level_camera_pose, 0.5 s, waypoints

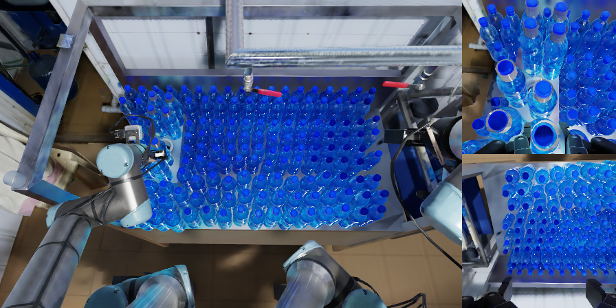R 385 546 283, 3 88 48, -100 2 4, 88. L -276 841 373, -3 90 44, 100 0 7, 35. Camera 1064, -1 91 41, 100 1 0
R596637321503588548400502504088 L431710343497590544600500507035

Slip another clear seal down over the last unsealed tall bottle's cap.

L431717343497590544600500507000
